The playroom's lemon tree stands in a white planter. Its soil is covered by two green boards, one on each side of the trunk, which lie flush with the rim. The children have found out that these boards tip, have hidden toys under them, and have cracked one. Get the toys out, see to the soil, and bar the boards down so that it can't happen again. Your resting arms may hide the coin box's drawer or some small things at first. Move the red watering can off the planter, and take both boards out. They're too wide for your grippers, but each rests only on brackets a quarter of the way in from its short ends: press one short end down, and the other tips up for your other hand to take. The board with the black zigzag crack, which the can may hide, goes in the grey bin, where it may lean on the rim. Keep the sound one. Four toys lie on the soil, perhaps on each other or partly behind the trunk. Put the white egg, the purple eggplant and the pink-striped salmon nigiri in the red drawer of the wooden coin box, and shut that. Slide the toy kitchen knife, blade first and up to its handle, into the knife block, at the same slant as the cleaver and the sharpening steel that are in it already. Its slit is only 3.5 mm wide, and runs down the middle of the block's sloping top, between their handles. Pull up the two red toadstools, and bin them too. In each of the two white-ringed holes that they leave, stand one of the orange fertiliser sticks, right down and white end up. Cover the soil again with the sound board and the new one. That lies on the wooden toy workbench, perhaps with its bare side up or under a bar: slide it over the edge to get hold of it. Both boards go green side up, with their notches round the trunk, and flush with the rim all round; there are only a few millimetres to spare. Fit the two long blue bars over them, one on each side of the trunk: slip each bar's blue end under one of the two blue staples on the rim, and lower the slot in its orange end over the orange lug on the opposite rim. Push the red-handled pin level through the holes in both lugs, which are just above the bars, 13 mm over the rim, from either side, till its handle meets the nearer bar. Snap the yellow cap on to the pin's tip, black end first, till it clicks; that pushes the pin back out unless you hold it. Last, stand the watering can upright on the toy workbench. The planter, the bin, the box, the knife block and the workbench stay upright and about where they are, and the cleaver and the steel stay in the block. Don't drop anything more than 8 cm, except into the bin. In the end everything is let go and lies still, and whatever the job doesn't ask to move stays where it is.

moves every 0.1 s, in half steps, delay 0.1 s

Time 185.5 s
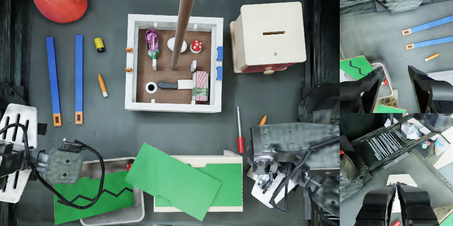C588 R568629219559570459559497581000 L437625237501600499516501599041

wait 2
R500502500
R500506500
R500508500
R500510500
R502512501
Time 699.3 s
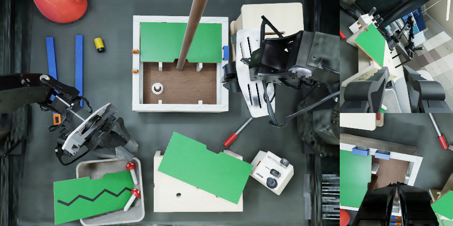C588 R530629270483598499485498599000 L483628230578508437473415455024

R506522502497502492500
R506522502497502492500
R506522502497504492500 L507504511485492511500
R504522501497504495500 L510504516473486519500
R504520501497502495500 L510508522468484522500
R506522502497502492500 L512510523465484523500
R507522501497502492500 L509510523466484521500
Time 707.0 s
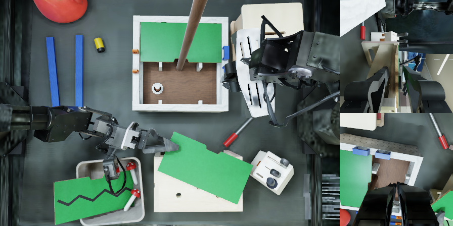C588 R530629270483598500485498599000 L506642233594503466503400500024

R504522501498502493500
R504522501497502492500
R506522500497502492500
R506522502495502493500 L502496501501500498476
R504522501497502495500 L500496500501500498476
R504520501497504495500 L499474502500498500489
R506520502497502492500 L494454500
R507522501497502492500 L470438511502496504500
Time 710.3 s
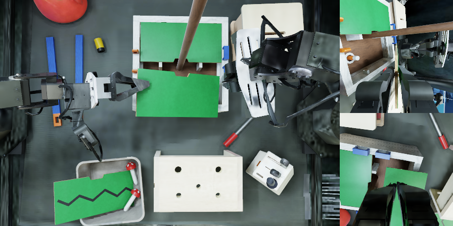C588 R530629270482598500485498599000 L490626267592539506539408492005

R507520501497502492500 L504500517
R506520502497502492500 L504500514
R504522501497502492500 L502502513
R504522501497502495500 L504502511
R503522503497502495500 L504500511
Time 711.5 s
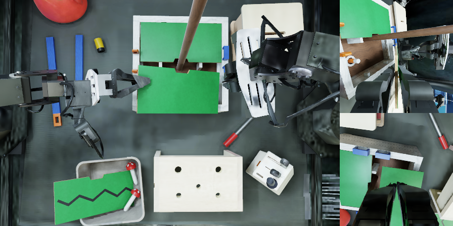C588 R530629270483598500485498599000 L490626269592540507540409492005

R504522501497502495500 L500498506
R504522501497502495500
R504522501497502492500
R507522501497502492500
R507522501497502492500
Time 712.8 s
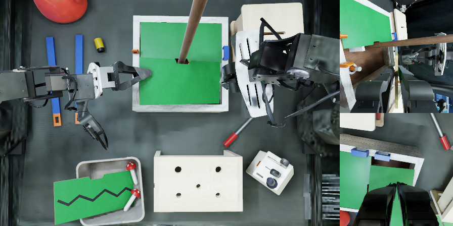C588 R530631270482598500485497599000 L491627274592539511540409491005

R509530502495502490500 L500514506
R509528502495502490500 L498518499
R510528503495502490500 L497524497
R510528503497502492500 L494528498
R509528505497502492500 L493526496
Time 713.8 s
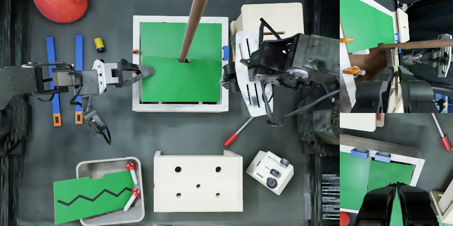C588 R530632271482598500485497599000 L492631275592538508538408492005

R509526502495504490500 L497516497497506500496
R507526501495504490500 L498518496496502499496
R506526502497502492500 L498522496493500496496
R506526502497502492500 L495526496493498496496
R503544503497502492500 L494526498493498496496
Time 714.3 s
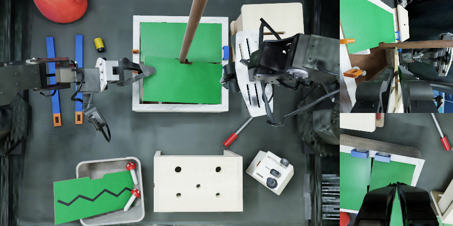C588 R530632270482598500485497599000 L493633275593535504536407493005

R502562501497502492500 L494526498493498496496
R499576502495502490500 L497526497494498498496
R500580500495502490500 L497524497
R500576500497502492500 L497524497496498502496
R501572498497502492500 L497524497495498503496
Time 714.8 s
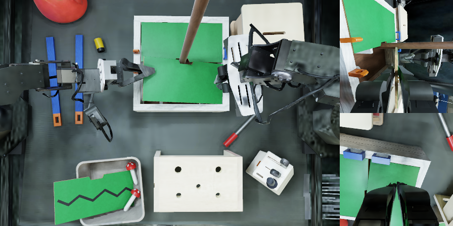C588 R528640271482598500486498599000 L493635276595531504531405496005

R506564500497502492500 L497526497493498502496
R507560498495502490500 L495524496
R510554498496502489500 L495526496
R513552498496502489500 L495526496495498503496
R514552496495500490500 L497522495
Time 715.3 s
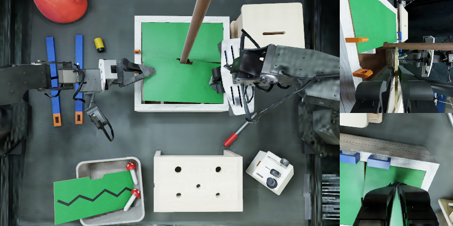C588 R527647272481598500486497599000 L493637276595530505530405499005

R512552495495500490500 L497514495
R511544496497502492500 L497506495
R513542498497502492500 L497506495
R513544498497502492500 L497504495
R513546498496502489500 L497504495
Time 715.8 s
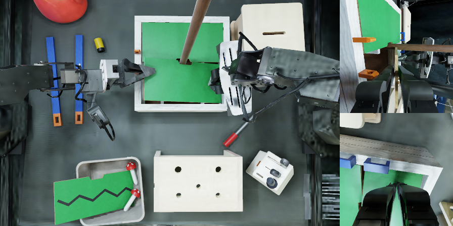C588 R527649271481598500486497599000 L493639276595531505531405501005

R513548498496502489500 L497504492
R513552498496502489500 L497504492
R511552496496502489500 L495504493
R514550496496500489500 L497504495
R511550496496500489500 L495504493
R513550498496502489500 L497502495
R513550498496502489500 L497502495
R514552496496502489500 L497502495
R513550498496502489500 L498502493
R513550498496502489500 L498502493
R514550496496500489500 L498502493
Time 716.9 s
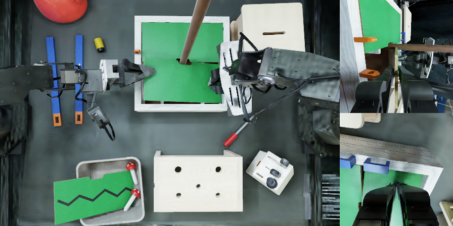C588 R527650271480598500486497599000 L493639276595531505531405501005

R514550496496500489500 L498502493
R513550498496502489500 L498502493
R514550496495502488500 L498502493
R514550496495502488500 L498502493
R500500500500500500500 L500500500
hold
R503498500
R504504498
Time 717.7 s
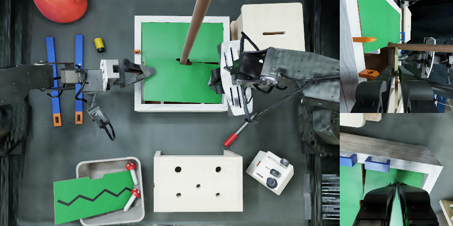C588 R527648272479598501486496599000 L493639276595531505531405501005

R503508497
R501510498
R501512498
R500508500
R500508500498500499500
R499506502500500500500
R500508500
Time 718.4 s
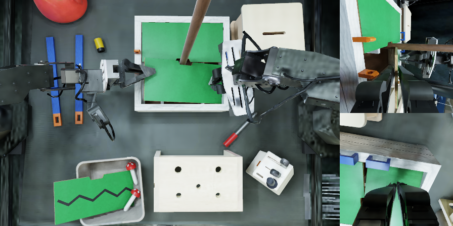C588 R527647272478598501486496599000 L493639276595531504531405501005

R503512500
R506516500
R504516498
R504516498
R504516498
R506516500
R506516500
R504516498
R504516498
R506516500
R504516498
R506516500
R506516500
R506516500
R504516498
R504516498 L502498501
R506516500
R504516498
R504516498
R506516500
R504516498
R506516500
R504516498
R504516498
R504516498
R504516498
R504516498
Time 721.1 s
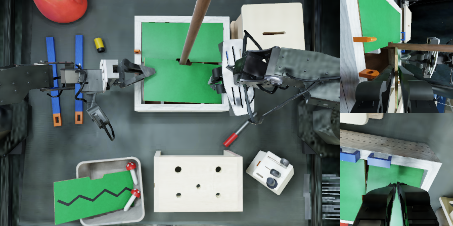C588 R526646272477597501486495599000 L493639276595531504531405501005

R504514498
R504512498
R506514500
R506510500
R504508498
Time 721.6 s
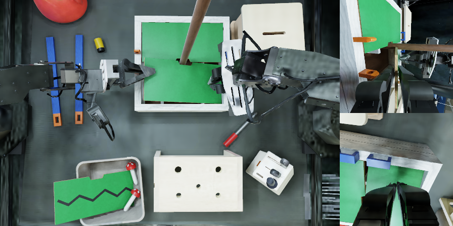C588 R526647272477597501486496599000 L493639276595531504531405501005

R504508498
R503508500
R503508500
R503508500
R503508500
R503508500
R504508498
R504508498
R503508500
R507508498498502493500
R511512496496502489500
R510508495496502489500
R507506495495502490500
R505508497497502492500
R503508497497502495500
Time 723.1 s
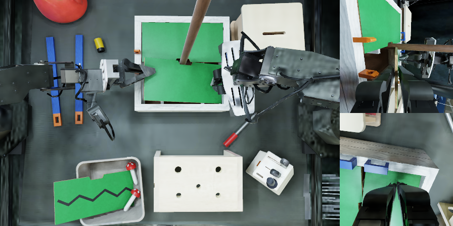C588 R529648271484599499486498599000 L493639276595531505531405501005

R498510499
R498514499
R497514500
R500516500
R503518500
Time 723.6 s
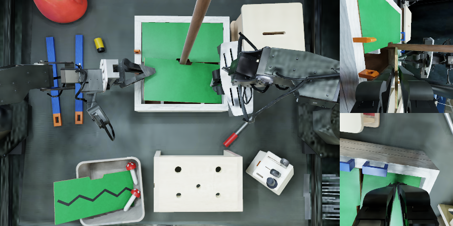C588 R528650271484599499486499599000 L493639276595531505531405501005

R504520498
R504522498
R504526498
R504524498
R504524498
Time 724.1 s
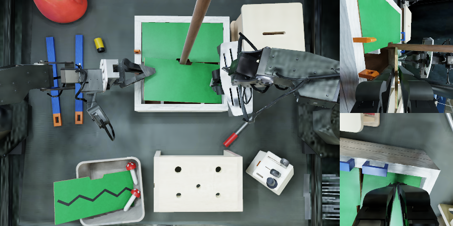C588 R528650271484599499486499599000 L493639276595531505531405501005

R504522498
R503522500
R504522498
R501522498
R503522500
R504522498
R504522498
R503522500
R503522500
R503522500
R503522500
R503522500 L500500497500500500515
R503522500 L500500497500500500515
R504522498 L480492496500500500511
R506522500 L457488495
R504520498 L443482490504504501500
R505522497 L440478490507506501500
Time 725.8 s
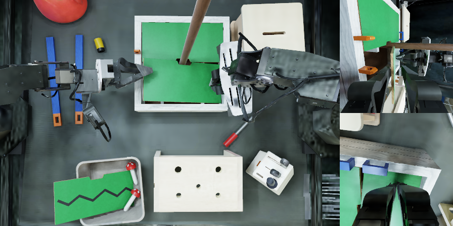C588 R528650271483599499486498599000 L490637276595531504531405501018

R507524498498502493500 L453480478518514500500
R510524498498502493500 L469482468527522499500
R508522497497500495500 L485490459533528502500
R508522497497500495500 L491494458534528500500
R508514499498502493500 L495496459535528499500
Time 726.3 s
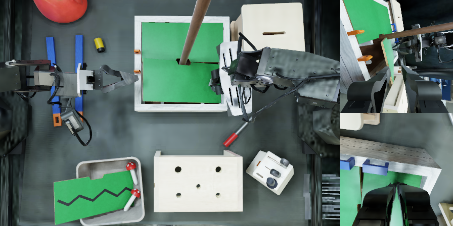C588 R528650271483598499486498599000 L483632270596529496528406480018

R508502497498502493500 L498494453537530497500
R507498498498502493500 L498496453537530497500
R507494498 L499496449535532496500
R503490500 L498494451535532496500
R501488498 L498492451535532493500
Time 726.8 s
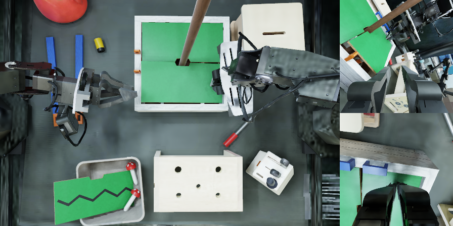C588 R529649271485599499486499599000 L483631262594530484519415450018

R500482500 L498492451536530492500
R501480498 L498490451536532492500
R502456494 L495492451535530493500
R502430489 L492494454533530492500
R501442490 L496496468524522494500
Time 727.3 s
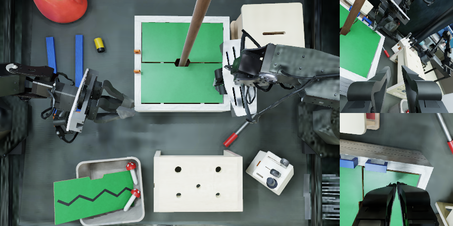C588 R529644270487599498486500599000 L482629253591531472501432427018

R505450485500486503500 L495498466524522494500
R509452484502472504500 L493498462528526492500
R511464484503462503500 L490498457532530490500
R509480487505458504500 L488498456535532490500
R507494485503456503500 L485500456536532489500
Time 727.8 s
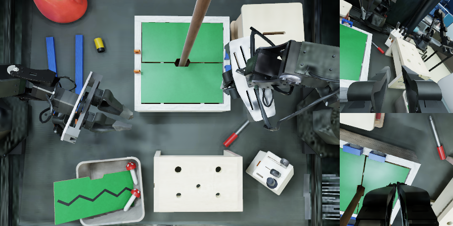C588 R531634267486599498469498595000 L481629246587533462483449416018

R510500485502456504500 L485502456536532489500
R515506486503456503500 L484502457534532487500
R516506487503456503500 L484502460532532488500
R516506487503456503500 L481502460533532486500
R516508487503458503500 L480504462533532486500
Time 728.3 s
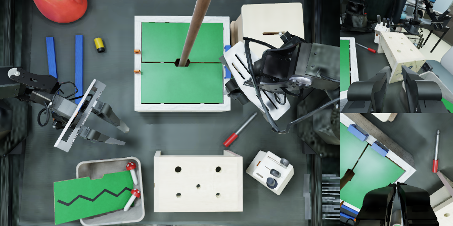C588 R533633265484599495437493577000 L478630238580537452459474412018

R518508489503458503500 L479504463533532486500
R518508489503458503500 L479504466533532486500
R518510489503458503500 L476506466533534486500
R516508490503458503500 L476508466533534486500
R516508490505458504500 L476508469531534485500
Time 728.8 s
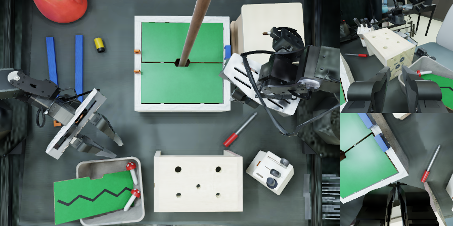C588 R535634262483598493414489550000 L473631231571542444438500421018

R518508489505458504500 L476510469533534483500
R516510490505458504500 L475510474533534483500
R516510490505458504500 L475510474531534485500
R516510490505458504500 L474510475530534484500
R516508490505458504500 L473512477530536484500
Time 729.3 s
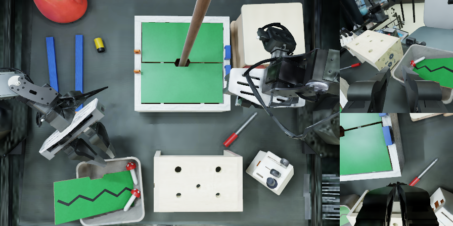C588 R538635259482598491403483517000 L468633226562548438422523441018

R516508490503458505500 L473512479530536484500
R516510490503456505500 L472512481530536484500
R518510492505458504500 L472514484531536482500
R516510493505458504500 L473514485530536481500
R515510492503458505500 L472514487528536482500
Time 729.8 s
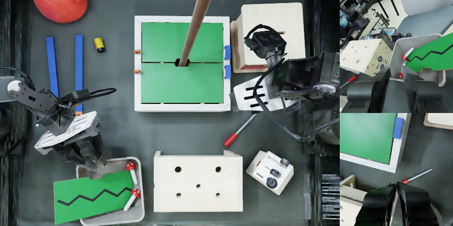C588 R541635257481598489404479480000 L462636223551556434415543470018

R515510492503458505500 L472514489528538482500
R516510493505460507500 L472514492528538482500
R518512494505460507500 L472514492528538482500
R515510495505460507500 L473514495528538482500
R515510495505460507500 L471514497528538482500
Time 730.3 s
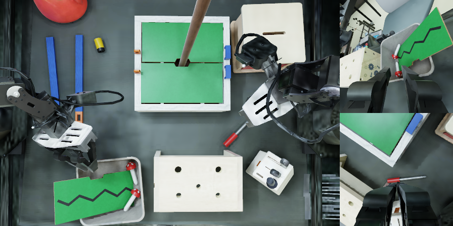C588 R544636254480597486419476447000 L456640221540564434417556503018

R515510495505460507500 L473514501526538482500
R515510495505460507500 L475514502526538482500
R515510495505460507500 L476514503526540482500
R515512495505460507500 L475516505526540482500
R515512495505460507500 L474514506526540482500
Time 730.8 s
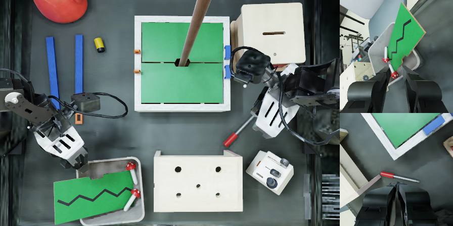C588 R547637252479597484444475421000 L451643222530572437429561536018

R512512495505460507500 L475514508526540482500
R512512495503460508500 L478512510526540482500
R514512496503460508500 L478512513524542484500
R515512495505462510500 L480514514524542484500
R515512495506462508500 L481512516524542484500
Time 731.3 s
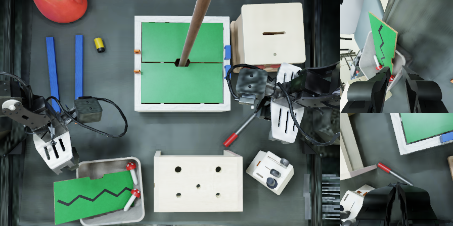C588 R551638251478596482477477405000 L445646224520580443451558564018

R514512493506460508500 L482512518525542487500
R512512492503460508500 L483510520523542485500
R512512492503460508500 L485508524523542485500
R512512492505460510500 L488508526522542487500
R512512495505464510500 L489506525520540488500
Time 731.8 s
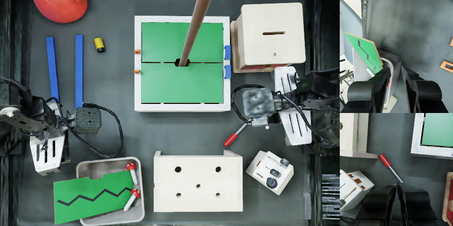C588 R554639249477595480512483402000 L441648229511587452478549584018

R510512495503470505500 L492504522519536490500
R508512497502476504500 L494504519516532490500
R507510498499488502500 L498502511511520493500
R505508497499490502500 L501502508508516494500
R505510497502488501500 L501502508508518494500
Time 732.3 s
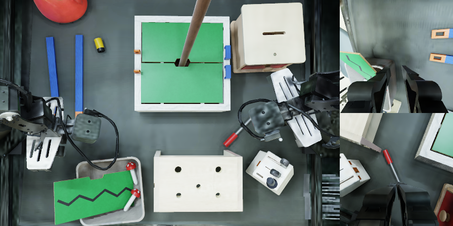C588 R555640249476595479534488407000 L439649233505592460498540592018

R507510495500486503500 L499504510509520492500
R507510495500484503500 L498504511511522493500
R507510495500486503500 L499502510511520493500
R505510497500494500500 L502500507507514495500
R503508497 L505498504504508495500
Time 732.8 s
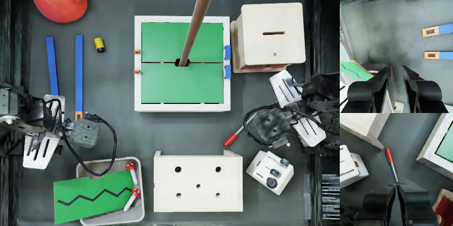C588 R556641249476595479546492411000 L438650235503594465509535593018

R503508497 L504500501501506496500
R504508498 L506500500501504496500
R504508498
R504510498 L506500500
R504510498 L504500501
R501508498
R501508498
R503508500
R501508498
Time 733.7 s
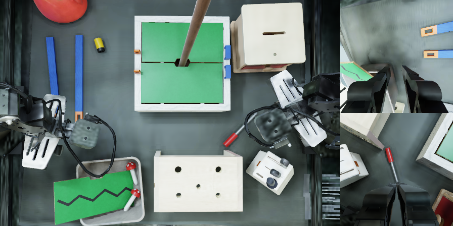C588 R557641249475595479546492412000 L438650235503594465511534593018

R501508498
R503508497
R503508500
R503508497
R507510495500486500530 L495502509508516497523
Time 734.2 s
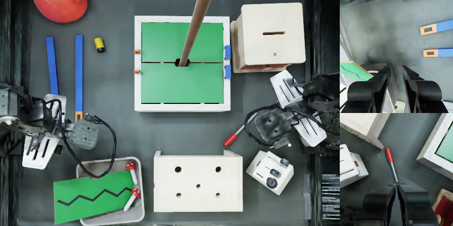C588 R556641249475595479546493412000 L438650235503594466512534593018

R511514493503470505530 L492506522515530495523
R511522493505466507521 L489508528518538494513
R509528492503470505500 L491508532520540496500
R508544494502478504500 L491508532520540496500
R508560494500484503500 L494506534520540496500
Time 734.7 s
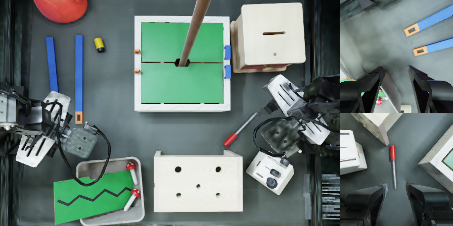C588 R558643248475594478565500424029 L437651240500597476537522590041

R507564495498494499500 L494508534521538497500
R503562497 L494512534520538498500
R504554495495502496500 L497514534520540498500
R505548497 L496520536518540500500
R505542497495502496500 L494524534519540503500
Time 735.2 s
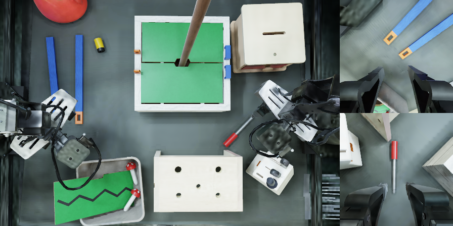C588 R558654248474594477570502429029 L437652248499600492564507576041

R504538498495504496500 L493526533520540504500
R508534499497504495500 L494524532519540506500
R508530499498504496500 L494522532518542507500
R507526498498504496500 L494522532518542507500
R508524497497504495500 L494520532518540507500
